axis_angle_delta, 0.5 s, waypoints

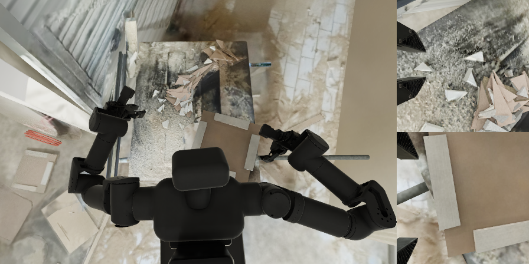R 253 -322 59, 13 25 -96, 89 -45 0, 108. L 457 290 58, 41 -32 -85, -61 -80 0, 41. Camera -17 -7 1164, 30 0 -95, -2 -100 -1

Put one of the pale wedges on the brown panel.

right position: -1.3 -0.6 -1.4; rotation: -0.48 0.27 0.83 7.2
left position: 1.0 -0.5 -0.3; rotation: 0.40 0.57 -0.72 3.4; gripper: 3.9
